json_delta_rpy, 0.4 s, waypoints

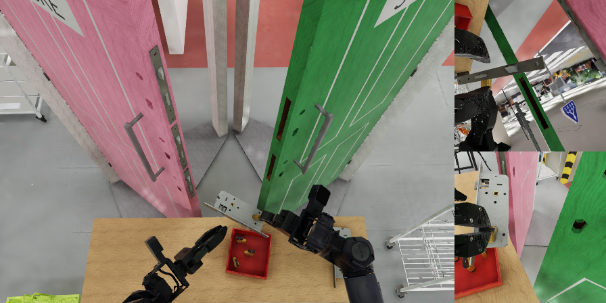R 458 -122 49, 40 44 -80, -35 -73 -58, 6. L 431 8 41, 68 -72 -14, -26 -41 87, 42. Camera 149 -3 1148, 44 -1 -90, -4 -100 0

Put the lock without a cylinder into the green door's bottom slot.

{"right": {"position": {"x": 4.5, "y": 7.2, "z": 6.4}, "rotation": {"roll": 1.6, "pitch": -0.1, "yaw": -1.1}, "grip": 0.00}, "left": {"position": {"x": 4.4, "y": -5.5, "z": 0.8}, "rotation": {"roll": -0.1, "pitch": -0.2, "yaw": -0.1}}}
